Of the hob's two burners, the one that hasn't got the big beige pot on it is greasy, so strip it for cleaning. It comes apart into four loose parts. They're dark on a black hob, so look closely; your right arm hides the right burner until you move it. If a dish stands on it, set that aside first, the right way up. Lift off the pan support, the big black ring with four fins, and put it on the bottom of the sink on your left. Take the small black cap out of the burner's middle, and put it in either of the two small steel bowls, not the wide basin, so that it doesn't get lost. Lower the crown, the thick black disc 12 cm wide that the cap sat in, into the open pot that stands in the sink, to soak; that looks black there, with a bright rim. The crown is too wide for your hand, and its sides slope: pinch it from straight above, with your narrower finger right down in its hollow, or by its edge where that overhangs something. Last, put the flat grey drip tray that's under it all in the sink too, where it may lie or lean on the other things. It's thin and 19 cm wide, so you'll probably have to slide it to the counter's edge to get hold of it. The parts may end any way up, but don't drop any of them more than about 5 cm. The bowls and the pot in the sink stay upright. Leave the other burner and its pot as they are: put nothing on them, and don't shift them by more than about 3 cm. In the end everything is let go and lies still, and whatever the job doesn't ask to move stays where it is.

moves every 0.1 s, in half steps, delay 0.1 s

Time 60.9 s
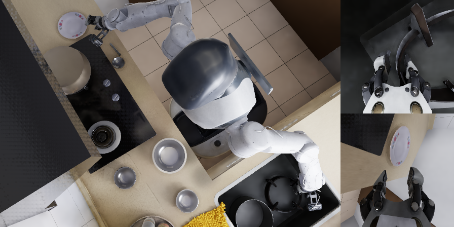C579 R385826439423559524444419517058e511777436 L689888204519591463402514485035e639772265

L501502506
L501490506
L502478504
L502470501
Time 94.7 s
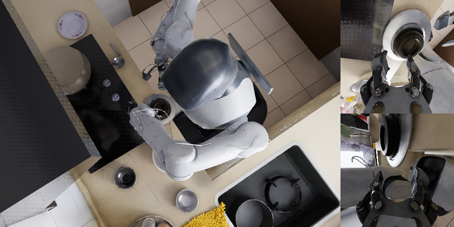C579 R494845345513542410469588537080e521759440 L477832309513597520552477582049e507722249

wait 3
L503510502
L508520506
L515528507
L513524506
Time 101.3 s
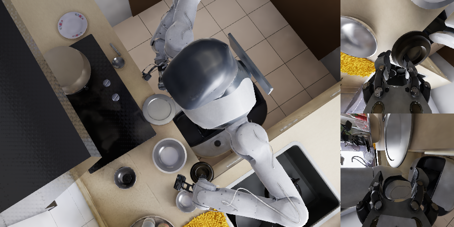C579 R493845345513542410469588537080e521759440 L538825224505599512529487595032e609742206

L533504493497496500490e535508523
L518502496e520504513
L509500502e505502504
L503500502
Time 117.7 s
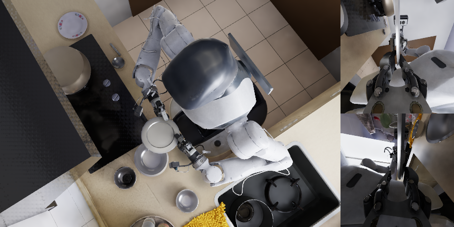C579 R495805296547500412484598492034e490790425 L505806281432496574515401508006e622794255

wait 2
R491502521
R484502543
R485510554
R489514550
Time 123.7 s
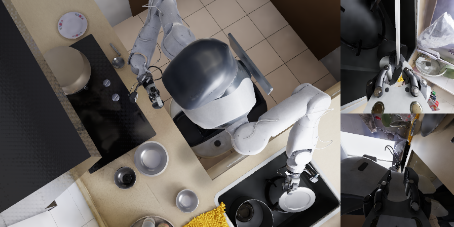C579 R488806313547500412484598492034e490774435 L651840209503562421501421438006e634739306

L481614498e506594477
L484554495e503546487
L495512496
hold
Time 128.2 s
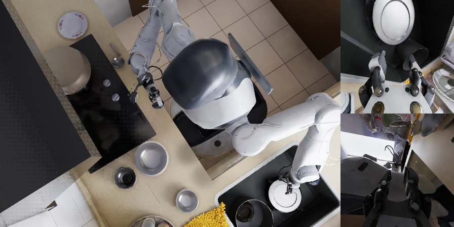C579 R488806313547500412484598492034e490774435 L648842216501592460503460408059e638725294

hold
hold
hold
hold
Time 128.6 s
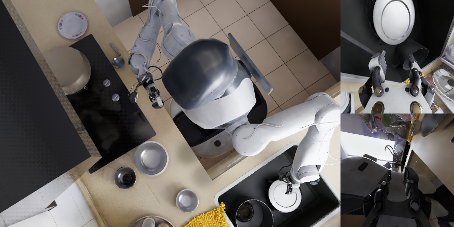C579 R488806313547500412484598492034e490774435 L648842216501592461503461408059e638725294

hold
hold
hold
hold
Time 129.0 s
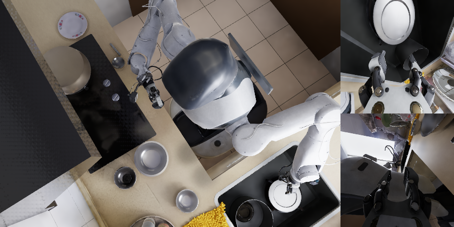C579 R488806313547500412484598492034e490774435 L648842216501592461503461408059e638725294

done
